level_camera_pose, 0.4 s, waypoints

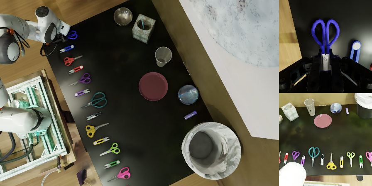R -502 1397 555, 0 100 0, 37 0 -93, 20. Camera 1414, -1 99 13, 100 1 0
R375849389500600500537500407020

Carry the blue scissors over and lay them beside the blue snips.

R374849389501600500537500407035
